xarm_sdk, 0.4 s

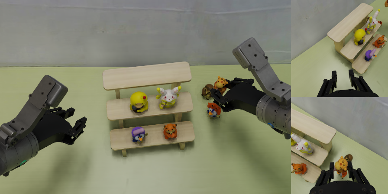R 516 -109 161, 64 43 -64, 58 -82 3, 29. L 457 205 169, 60 -50 -62, -64 -77 0, 27. Camera 121 75 905, 46 -2 -89, -4 -100 0
right.set_servo_cartesian([516.3, -108.6, 161.2, 177.3, -50.5, 37.4])
right.set_gripper_position(335)
left.set_servo_cartesian([456.8, 205.3, 169.1, -179.7, -51.6, -40.3])
left.set_gripper_position(319)

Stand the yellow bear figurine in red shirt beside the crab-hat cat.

right.set_servo_cartesian([464.3, -120.9, 74.9, 178.3, -50.0, 31.6])
right.set_gripper_position(0)
left.set_servo_cartesian([457.8, 204.6, 172.7, -179.4, -52.2, -40.8])
left.set_gripper_position(692)
